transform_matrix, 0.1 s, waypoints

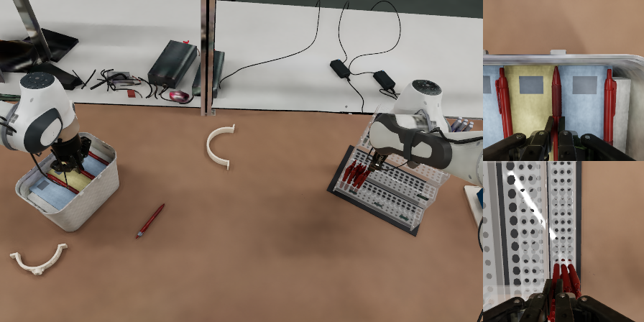R 627 -527 161, -1 -1 -100, -86 52 0, 9. L 615 376 134, 0 0 -100, 84 -55 0, 9. Camera -10 -6 1097, 57 -9 -82, -3 -100 9
right matrix: -0.518 -0.855 -0.009 0.627 -0.855 0.518 -0.007 -0.527 0.010 0.004 -1.000 0.161; gripper: 0.009
left matrix: 0.547 0.837 0.003 0.615 0.837 -0.548 0.003 0.376 0.004 0.001 -1.000 0.134; gripper: 0.009

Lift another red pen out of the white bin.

right matrix: -0.521 -0.853 -0.006 0.631 -0.853 0.521 -0.005 -0.527 0.007 0.003 -1.000 0.163; gripper: 0.000
left matrix: 0.550 0.835 -0.002 0.615 0.835 -0.550 0.002 0.376 0.001 -0.003 -1.000 0.134; gripper: 0.000
